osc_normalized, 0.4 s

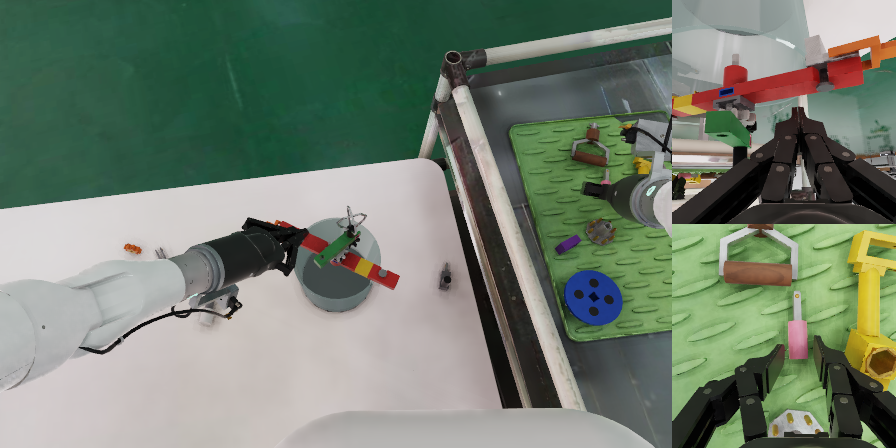R 656 -460 214, 49 -19 -85, -24 -97 8, 25. L 590 61 171, 51 -50 -70, 73 69 4, 0. Camera 235 -3 1037, 40 1 -92, 2 -100 0

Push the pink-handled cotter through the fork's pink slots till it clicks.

[0.007, -0.009, -0.018, 0.002, -0.001, -0.003, 0.55, 0.003, 0.003, 0.000, 0.000, 0.000, 0.000, 1.00]
